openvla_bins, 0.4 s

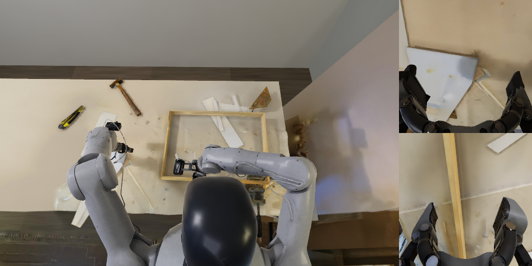R -22 197 1131, -31 39 87, 12 -89 44, 90. L -406 87 1186, -5 24 97, 100 4 4, 120. Camera 1161, -1 -44 -90

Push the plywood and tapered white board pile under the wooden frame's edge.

118 144 139 130 120 119 191 90 151 120 120 123 128 255
